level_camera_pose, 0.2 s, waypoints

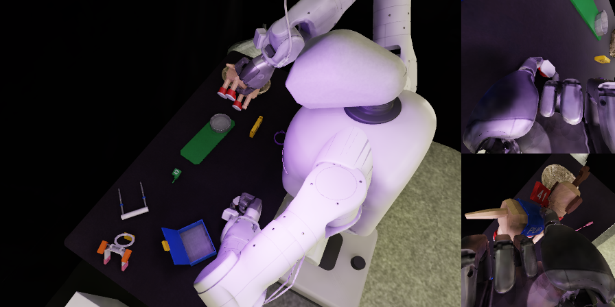R 46 708 722, -45 60 66, 60 -34 73, 58, tips -55 -62 202, -55 -135 202, -26 -77 96, -5 -81 91, 14 -87 80. L 30 1020 394, -50 49 71, 82 -1 58, 36, tips -44 74 197, -44 120 198, -22 72 103, -2 75 100, 16 82 87. Camera 1045, 0 86 51, 100 0 0
R512677431455560566560466573058t500500500i500500500m500500500r500500500l500500500 L508755349450549571582499558036t500500500i500500500m500500500r500500500l500500500

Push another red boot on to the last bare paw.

R511677431455561566560466573041 L508751349450549571582499558020
